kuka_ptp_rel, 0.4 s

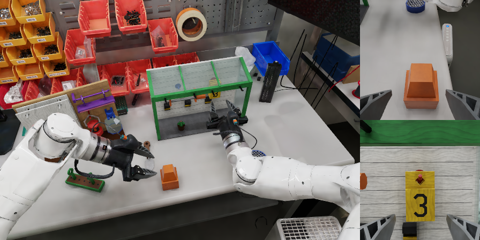R joints -5 -42 -30 -97 75 -37 -50, 659 -171 132, 99 10 11, 10 -99 -1, 51. L joints 34 -30 -44 -100 -35 35 -71, 427 86 117, 7 -74 -67, -100 -9 0, 54. Camera -8 10 774, 69 -3 -73, -8 -100 -3

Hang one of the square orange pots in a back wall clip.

R: GRIP(52.0)
L: PTP_REL {A1 7.31, A2 0.15, A3 -1.55, A4 0.99, A5 -4.79, A6 -7.80, A7 4.89}
L: GRIP(54.6)
